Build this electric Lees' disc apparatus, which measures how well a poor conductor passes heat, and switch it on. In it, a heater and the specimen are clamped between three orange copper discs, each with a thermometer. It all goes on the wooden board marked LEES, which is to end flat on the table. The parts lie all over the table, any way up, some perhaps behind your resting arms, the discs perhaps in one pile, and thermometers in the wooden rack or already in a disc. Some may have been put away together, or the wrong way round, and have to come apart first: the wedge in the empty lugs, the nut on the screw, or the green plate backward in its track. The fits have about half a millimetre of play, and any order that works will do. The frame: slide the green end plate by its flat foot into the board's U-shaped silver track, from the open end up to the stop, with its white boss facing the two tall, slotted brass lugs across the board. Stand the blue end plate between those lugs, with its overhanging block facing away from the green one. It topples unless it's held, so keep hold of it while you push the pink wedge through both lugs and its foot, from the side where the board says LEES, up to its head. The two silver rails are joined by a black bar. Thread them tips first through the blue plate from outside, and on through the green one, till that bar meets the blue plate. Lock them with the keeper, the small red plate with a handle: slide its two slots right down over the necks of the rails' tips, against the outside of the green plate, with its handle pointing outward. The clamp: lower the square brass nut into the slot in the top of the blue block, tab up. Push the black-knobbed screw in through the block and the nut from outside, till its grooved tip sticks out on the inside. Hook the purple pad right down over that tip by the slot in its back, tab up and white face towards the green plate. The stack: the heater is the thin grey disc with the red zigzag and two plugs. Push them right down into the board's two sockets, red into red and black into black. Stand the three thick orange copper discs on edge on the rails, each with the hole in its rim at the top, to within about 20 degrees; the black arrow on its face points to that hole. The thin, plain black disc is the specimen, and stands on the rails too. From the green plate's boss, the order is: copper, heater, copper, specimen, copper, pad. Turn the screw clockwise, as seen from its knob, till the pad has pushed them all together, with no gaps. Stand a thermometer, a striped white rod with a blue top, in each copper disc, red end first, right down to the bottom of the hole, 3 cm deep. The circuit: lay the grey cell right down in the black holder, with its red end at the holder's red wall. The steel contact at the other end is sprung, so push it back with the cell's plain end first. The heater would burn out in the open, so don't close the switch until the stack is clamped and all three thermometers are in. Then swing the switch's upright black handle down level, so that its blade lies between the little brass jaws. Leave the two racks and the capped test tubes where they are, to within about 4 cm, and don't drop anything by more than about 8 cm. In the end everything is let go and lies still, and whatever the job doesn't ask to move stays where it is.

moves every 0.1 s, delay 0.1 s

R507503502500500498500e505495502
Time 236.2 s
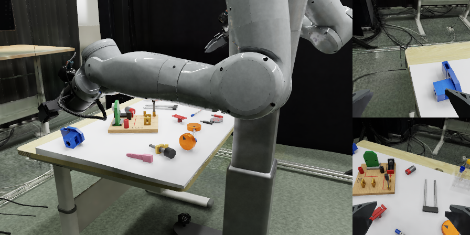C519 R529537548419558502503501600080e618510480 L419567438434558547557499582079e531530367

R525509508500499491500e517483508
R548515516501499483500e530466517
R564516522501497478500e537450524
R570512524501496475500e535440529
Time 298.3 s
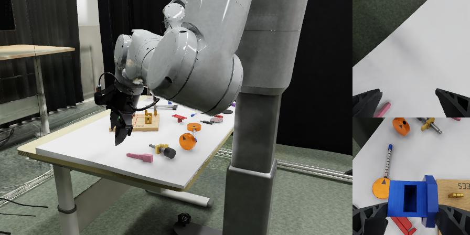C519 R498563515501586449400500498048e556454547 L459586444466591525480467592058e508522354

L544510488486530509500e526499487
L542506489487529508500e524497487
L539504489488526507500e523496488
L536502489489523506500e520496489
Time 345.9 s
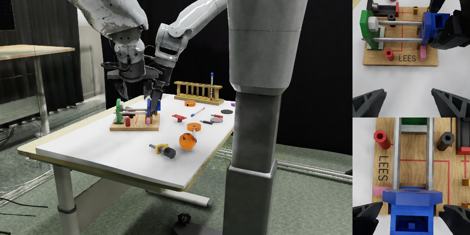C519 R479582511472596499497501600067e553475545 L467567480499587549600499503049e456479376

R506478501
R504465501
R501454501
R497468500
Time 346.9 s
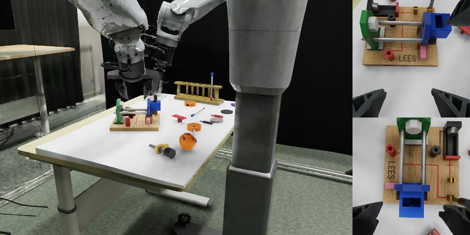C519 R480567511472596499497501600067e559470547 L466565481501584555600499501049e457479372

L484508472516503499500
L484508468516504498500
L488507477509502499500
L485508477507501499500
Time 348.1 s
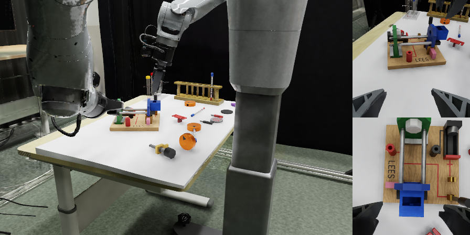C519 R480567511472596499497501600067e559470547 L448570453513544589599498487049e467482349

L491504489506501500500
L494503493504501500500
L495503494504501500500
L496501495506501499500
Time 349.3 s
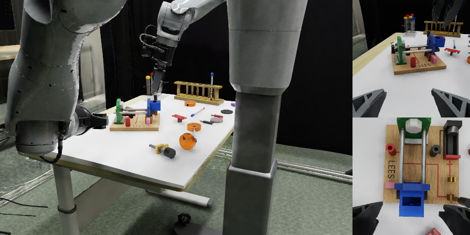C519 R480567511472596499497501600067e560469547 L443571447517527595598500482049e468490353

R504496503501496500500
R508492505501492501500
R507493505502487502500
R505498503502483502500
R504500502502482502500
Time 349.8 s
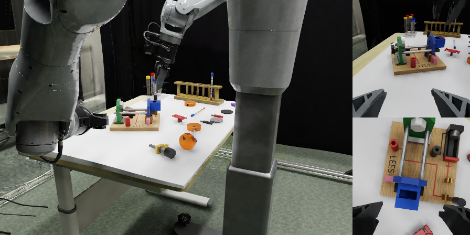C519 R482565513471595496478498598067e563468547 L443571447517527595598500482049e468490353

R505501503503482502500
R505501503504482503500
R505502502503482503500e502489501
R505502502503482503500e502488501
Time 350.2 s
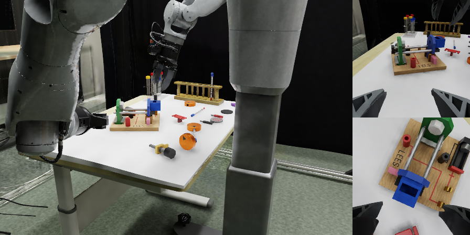C519 R484566513468594492453492588067e566466548 L443571447517527595598500482049e468490353

R504501505504482503500
R504502504504482503500
R505503504504482503500
R506504504503482503500
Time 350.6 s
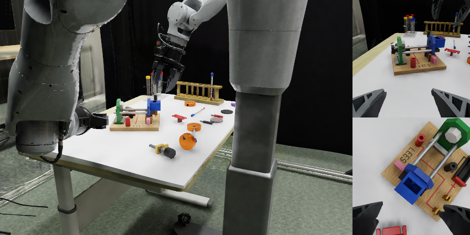C519 R486567515466593488429484569067e568462548 L443571447517527595598500482049e468490353

R506504504504482504500
R506504505504482504500
R506504503504482504500
R506505505504483504500
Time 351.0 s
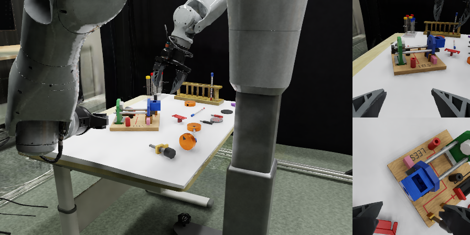C519 R488568516464592484415475546067e570461548 L443571447517527595598500482049e468490353

R507506505504483504500
R507506506505483504500
R507506505505482504500
R507506505504482505500
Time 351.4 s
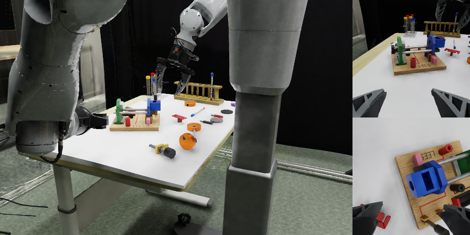C519 R490570517463591481408468524067e572461548 L443571447517527595598500482049e468490353

R507506505504483505500
R507506506505483505500
R506506505505483505500
R506507506505483506500
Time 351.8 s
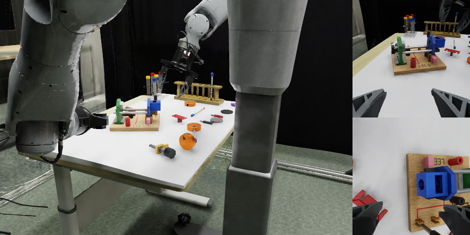C519 R493572518461589476409460497067e574461548 L443571447517527595598500482049e468490353

R506507505505483506500
R508507505505484505500
R508507505505484506500
R507508506505483506500
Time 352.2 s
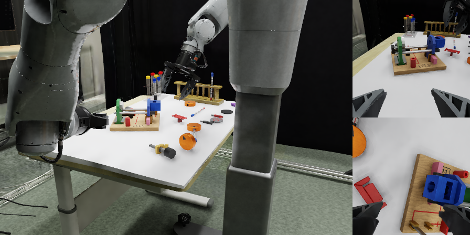C519 R495574520459587473417452472067e576461547 L443571447517527595598500482049e468490353

R508509505505483506500
R508508505506484506500
R508508504506484506500
R508508505505484506500
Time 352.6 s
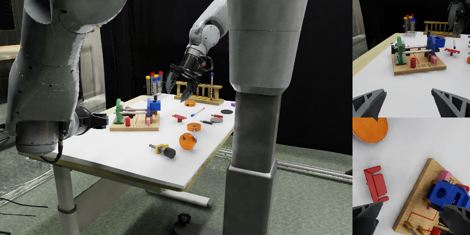C519 R497577521457585469432447449067e577462547 L443571447517527595598500482049e468490353

R508509505505483507500
R508509505506483507500
R508509504506484506500
R507508504506484507500
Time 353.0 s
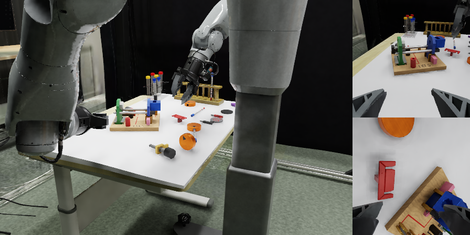C519 R500579522456583465453446430067e576462547 L443571447517527595598500482049e468490353

R507508505506484508500
R508508505506484507500
R507508505507485507500
R506507504507485508500
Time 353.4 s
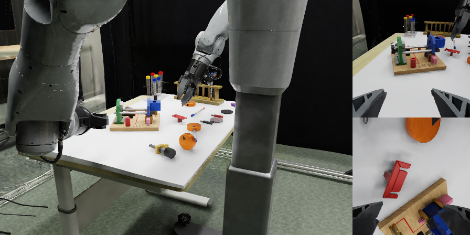C519 R502582524454581462478449417067e575463547 L443571447517527595598500482049e468490353

R507508503506484508500
R507508504506484508500
R506507504506486508500
R505505503504491504500
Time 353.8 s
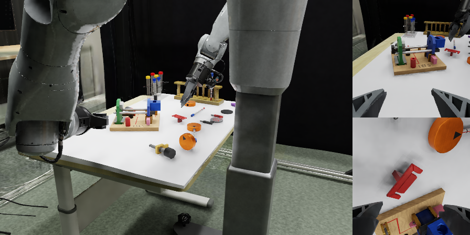C519 R503584524453578459504455411067e572464548 L443571447517527595598500482049e468490353

R504505503504491504500
R503505503505489506500
R504505503505491505500
R504505502504491505500
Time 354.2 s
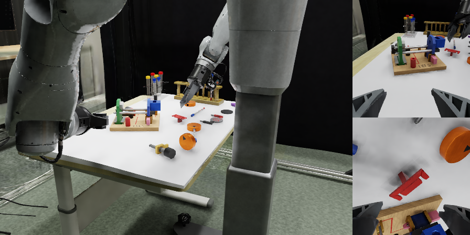C519 R505585525453577457519461410067e570465548 L443571447517527595598500482049e468490353

R503504502504490506500
R504505503505490506500
R505505503505490506500
R504505502505489507500
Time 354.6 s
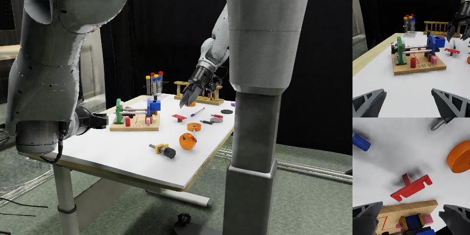C519 R505586526451575455535469412067e569466548 L443571447517527595598500482049e468490353

R504504502505490506500
R504504502505489506500
R503504503506488508500
R502504503505492506500
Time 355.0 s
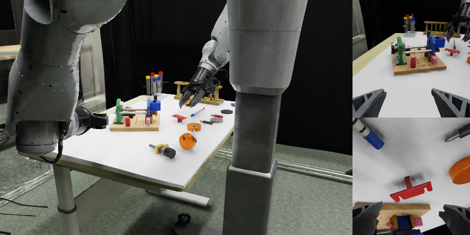C519 R506587526451572452553480417067e567467547 L443571447517527595598500482049e468490353

R503504502505491506500
R503504502506487509500
R503504503507486510500
R503504503508486510500
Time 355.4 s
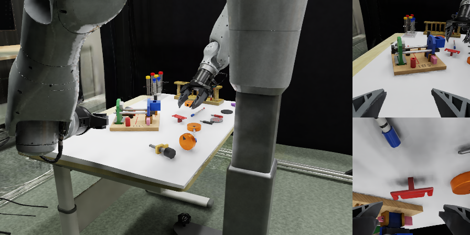C519 R507588526450570449567494426067e565469547 L443571447517527595598500482049e468490353

R502503502505492506500
R501502501
hold
hold
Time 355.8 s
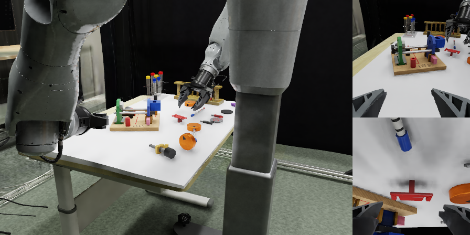C519 R508588527450570449572501431067e563470547 L443571447517527595598500482049e468490353

hold
R497505498500500499509
R494509494501501498509
R493510493501501498505
R492509491
R492510492
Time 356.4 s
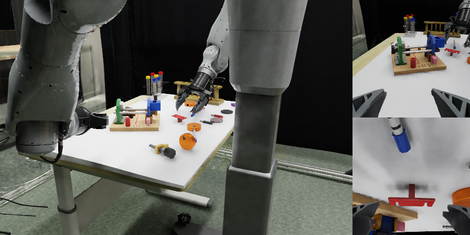C519 R505592524451571449571500430075e560471547 L443571447517527595598500482049e468490353

R495507496
R496506497
R495506497
R495506496
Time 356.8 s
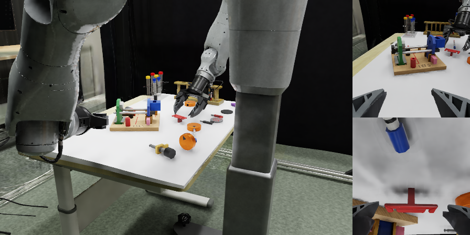C519 R503595522451571450572499430075e557474546 L443571447517527595598500482049e468490353

R496505497
R496504497
R496503498
R497502499
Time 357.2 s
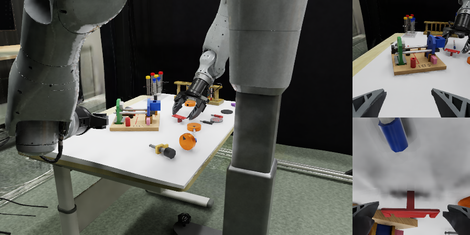C519 R502596521451571449572499430075e556475545 L443571447517527595598500482049e468490353

R498501500
R498500501500500501460
R498500501500500501460
R499500501501500500460
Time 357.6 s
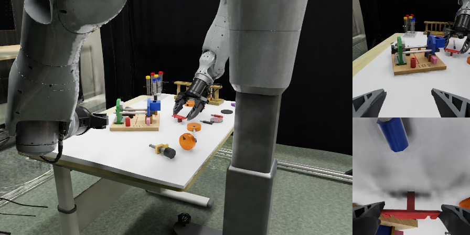C519 R502596521451571449572500430059e555475545 L443571447517527595598500482049e468490353

R499500500501500500460
R499500500500500500460
R500500500500500500460
R500496501
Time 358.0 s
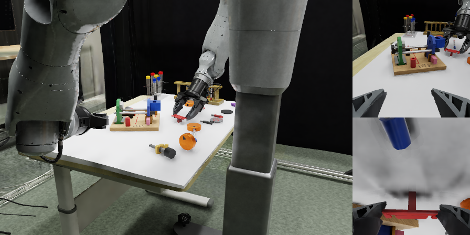C519 R502596521451571450572500430059e556475545 L443571447517527595598500482049e468490353

R500492501
R499488501
R499485500
R499480500
